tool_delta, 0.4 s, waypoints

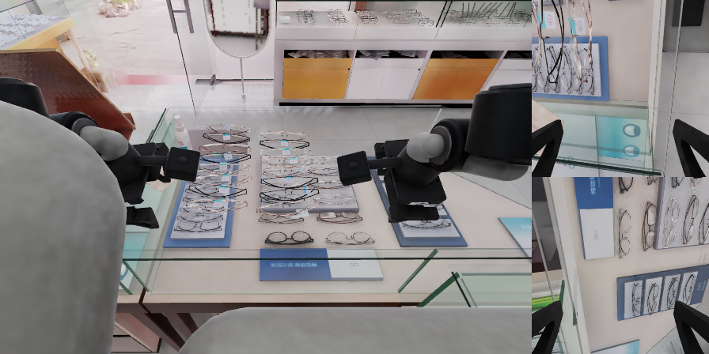R 215 353 301, 0 96 27, 1 -27 96, 89. L -189 353 290, 17 97 17, 0 17 -99, 89. Base. Camera 668, 0 71 70, 100 1 0

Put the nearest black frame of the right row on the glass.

R500500500500500500500 L500500500 B520496501
